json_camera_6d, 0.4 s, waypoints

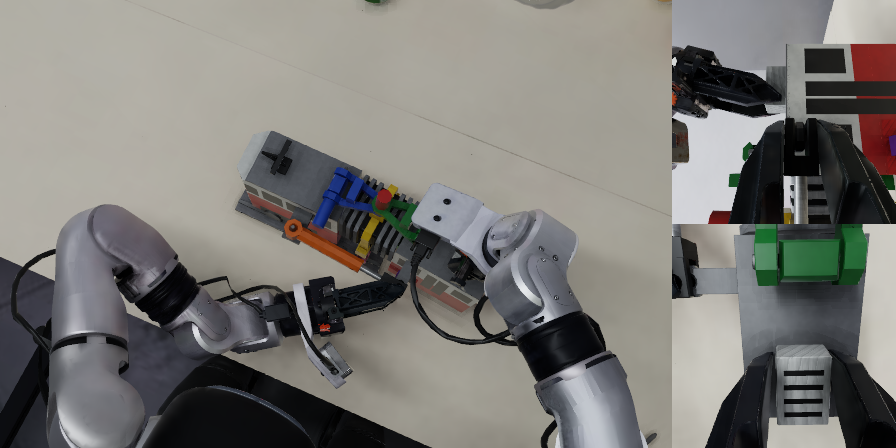R 140 33 817, -23 10 97, 51 -84 20, 30. L 65 77 830, 98 -19 7, -2 23 97, 17. Camera 946, 0 -25 -97
{"right": {"position": [0.140, 0.033, 0.817], "rotation": [-0.832, -0.537, -0.140, 0.507, -0.838, 0.203], "gripper": 0.030}, "left": {"position": [0.065, 0.077, 0.830], "rotation": [0.199, 0.954, -0.223, -0.022, 0.232, 0.972], "gripper": 0.017}}

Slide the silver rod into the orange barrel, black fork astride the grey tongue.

{"right": {"position": [0.140, 0.033, 0.817], "rotation": [-0.832, -0.537, -0.140, 0.506, -0.838, 0.202], "gripper": 0.029}, "left": {"position": [0.067, 0.072, 0.831], "rotation": [0.233, 0.949, -0.214, -0.019, 0.225, 0.974], "gripper": 0.000}}
